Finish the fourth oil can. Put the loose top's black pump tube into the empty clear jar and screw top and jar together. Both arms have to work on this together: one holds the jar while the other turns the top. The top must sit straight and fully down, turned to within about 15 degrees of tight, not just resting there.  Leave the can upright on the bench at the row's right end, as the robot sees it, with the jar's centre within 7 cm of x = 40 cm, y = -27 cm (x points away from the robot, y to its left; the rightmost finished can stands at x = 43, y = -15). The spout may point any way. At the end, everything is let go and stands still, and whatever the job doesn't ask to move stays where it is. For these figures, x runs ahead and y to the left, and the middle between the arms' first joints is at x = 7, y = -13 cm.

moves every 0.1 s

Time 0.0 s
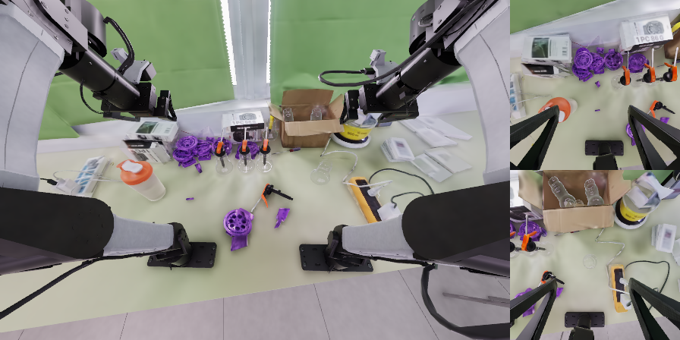C553 R570562341505588547600493502098 L429557342501588547600501496098

R500503500500498500474 L507504498500505501460
R500507500500495500474 L515508497499509503460
R500512500500491500486 L526514494498516505475
R499515500501488500500 L533515491499521507500
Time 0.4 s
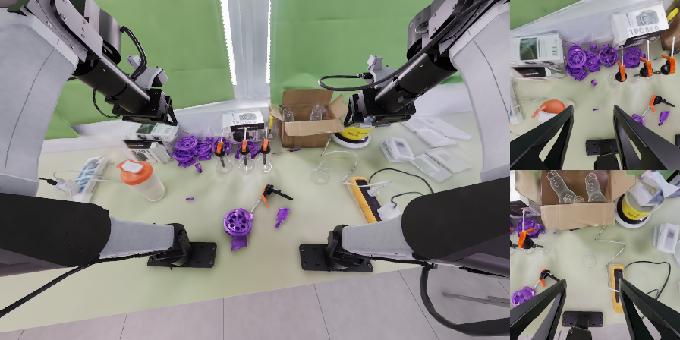C553 R571566341504589546600493505072 L435561342504589544599502486056

R497514501502485501500 L535516489500523508500
R495512501503484501500 L535516490500524509500
R495510502504483501500 L534516491500524509500
R494511501504483501500 L533517493500524509500
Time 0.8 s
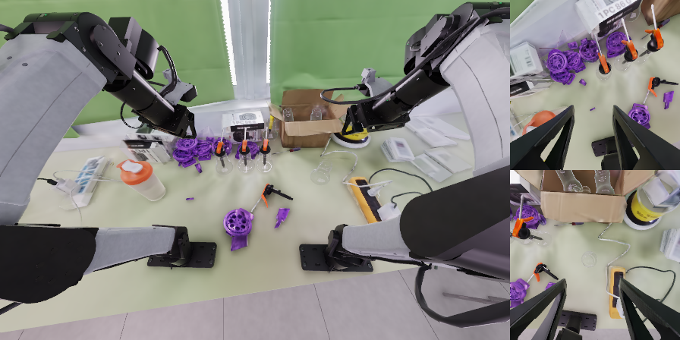C553 R571572342498589545598494517072 L449567339509591540591508460055

R495511501504483501500 L532518492500524509500
R494512501504482501500 L533517492501524509500
R494512501504482501500 L533516492501524508500
R494512501504482501500 L533516492501524508500
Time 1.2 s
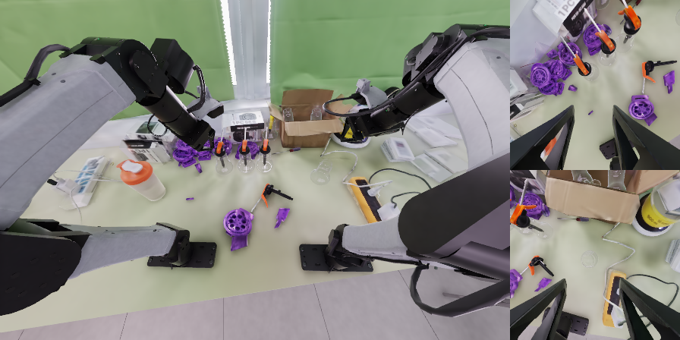C553 R571577342491589544595494531072 L462574336513593535576514437055

R494512501503483501500 L533517493500524508500
R494513501503483501500 L533519493500524509500
R494515501503483502500 L534521494499524509500
R494517501502483502500 L534522493499524509500
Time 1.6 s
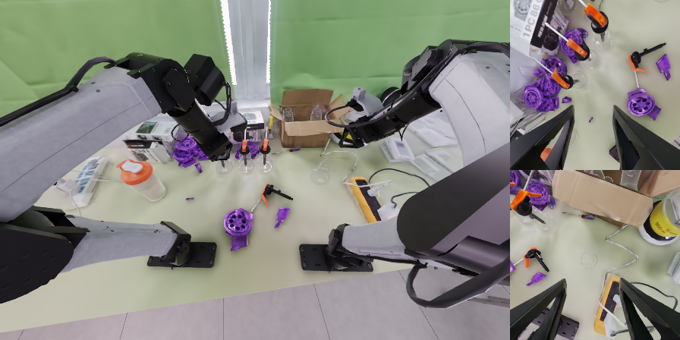C553 R570581342485589544590493544072 L475580333514594531556518419055

R494518501501482502500 L534522494499524509500
R494518501501482502500 L533522493499524509500
R494518501501483503500 L533523493498524509500
R494518500501483503500 L533524493498524509500
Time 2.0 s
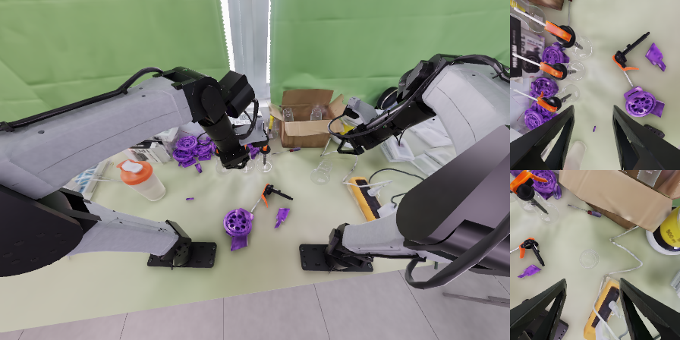C553 R570586342479589541582493556072 L488587331514596525531519407055

R494518500501483503500 L533524493498525509500
R494518499501483503500 L533524492499525508500
R493518499501483504500 L533523492499526508500
R493518499500483504500 L533522493499526508500
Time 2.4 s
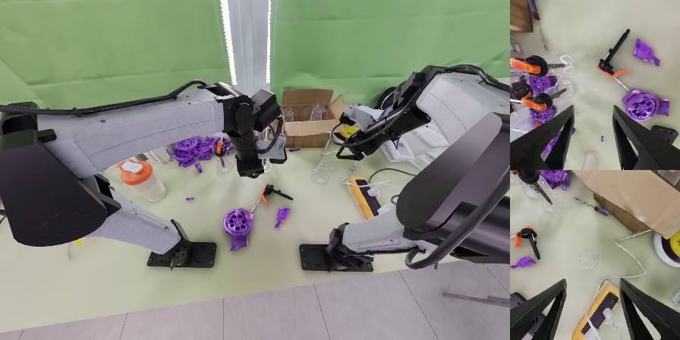C553 R570592342474589538574493567072 L500596327511598518505518402055

R493518498500483504500 L533523493498526508500
R493519498500483504500 L535521494499526507500
R492517496500484504500 L533518495499525506500
R492515497500486504500 L529515495499522505500
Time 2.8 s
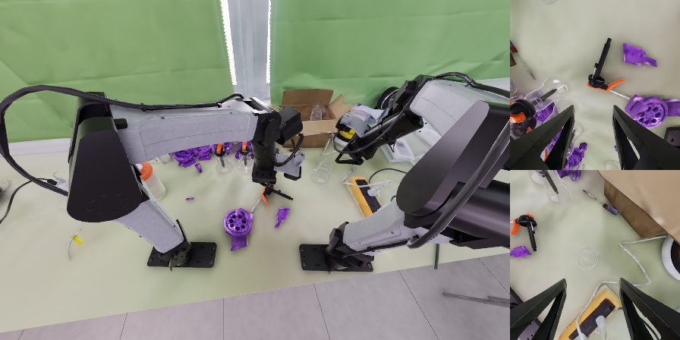C553 R570597342469589534563492577072 L512604325508599514478515404055

R492513496500488504500 L524512496499519505500
R492509496500492505500 L514507497500513503500
R492508496499493505500 L512505497500511503500
R492507496499494505500 L510505497499510503500
